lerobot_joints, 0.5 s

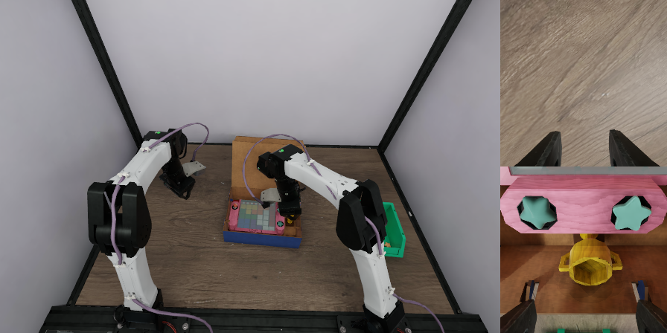R joints 37 126 114 -87 12 -48, 328 -100 98, -1 -28 -96, 100 -6 0, 59. L joints -4 108 96 -75 3 35, 363 273 128, 4 -5 -100, -62 -78 1, 28. Camera -130 48 804, 68 0 -73, 2 -100 1
{"right_j1.pos": 37.3, "right_j2.pos": 126.1, "right_j3.pos": 113.6, "right_j4.pos": -87.2, "right_j5.pos": 12.4, "right_j6.pos": -48.3, "right_grip.pos": 67, "left_j1.pos": -4.4, "left_j2.pos": 108.3, "left_j3.pos": 95.6, "left_j4.pos": -74.6, "left_j5.pos": 2.8, "left_j6.pos": 34.9, "left_grip.pos": 32}

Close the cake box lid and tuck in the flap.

{"right_j1.pos": 37.6, "right_j2.pos": 123.4, "right_j3.pos": 115.9, "right_j4.pos": -89.0, "right_j5.pos": 12.7, "right_j6.pos": -48.0, "right_grip.pos": 68, "left_j1.pos": -4.4, "left_j2.pos": 108.3, "left_j3.pos": 95.6, "left_j4.pos": -74.6, "left_j5.pos": 2.8, "left_j6.pos": 34.9, "left_grip.pos": 32}
